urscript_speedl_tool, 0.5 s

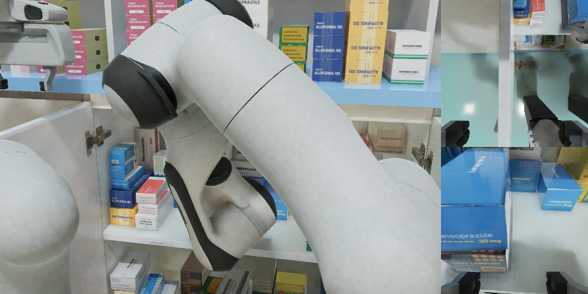R 18 491 982, 11 72 68, 99 0 -15, 57. L -363 127 811, 0 100 -1, 98 0 -21, 78. Camera 563, 0 29 96, 100 0 0

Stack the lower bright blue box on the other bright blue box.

speedl(in_tool([0.039, 0.113, 0.003, -0.04, -0.05, 0.04]), a=5) # right
rq_move(49) # right
speedl(in_tool([0.000, 0.000, 0.000, 0.00, 0.00, 0.00]), a=5) # left
rq_move(0) # left
